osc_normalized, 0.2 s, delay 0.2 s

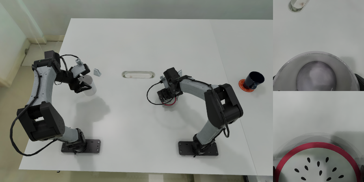R 305 -167 29, 24 11 -97, 42 -91 0, 94. L 289 282 199, 30 -56 -77, -87 -49 2, 80. Camera -165 7 899, 50 2 -87, 2 -100 0

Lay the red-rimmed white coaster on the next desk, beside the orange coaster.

[0.007, 0.001, 0.006, 0.011, -0.006, -0.002, -0.84, 0.000, 0.000, 0.000, 0.000, 0.000, 0.000, -0.49]
